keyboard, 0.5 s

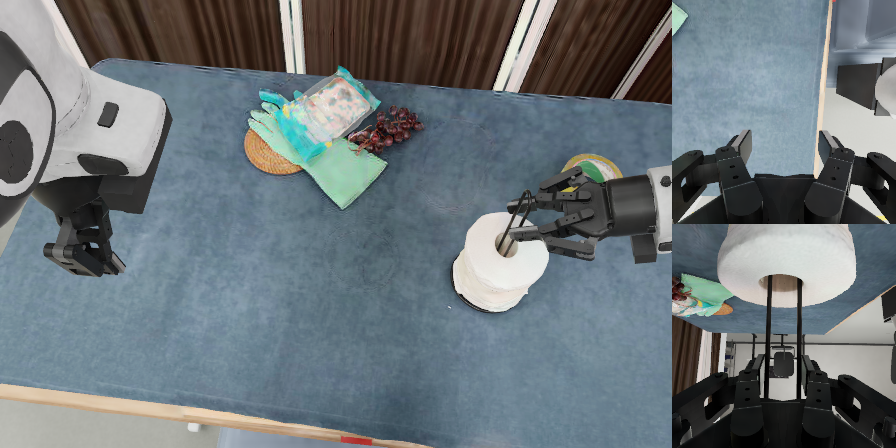R 256 640 364, -90 42 9, -10 -1 -100, 32. L -217 475 254, 0 100 0, -10 0 -99, 60. Camera 844, 0 87 49, 100 0 0

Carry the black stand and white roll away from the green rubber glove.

R> d8 r7 s1 z53
